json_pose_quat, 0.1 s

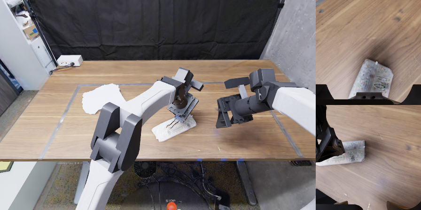R 374 -220 117, 45 37 -81, 39 -90 -20, 72. L 463 -60 60, 39 -36 -85, -68 -73 0, 44. Camera -12 39 633, 69 0 -72, -1 -100 -1
{"right": {"position": [0.374, -0.220, 0.117], "rotation": [0.153, -0.937, -0.167, -0.265], "gripper": 0.072}, "left": {"position": [0.463, -0.060, 0.060], "rotation": [0.101, 0.894, -0.351, 0.258], "gripper": 0.044}}

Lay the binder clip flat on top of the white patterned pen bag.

{"left": {"position": [0.463, -0.058, 0.058], "rotation": [0.100, 0.896, -0.350, 0.255], "gripper": 0.033}}
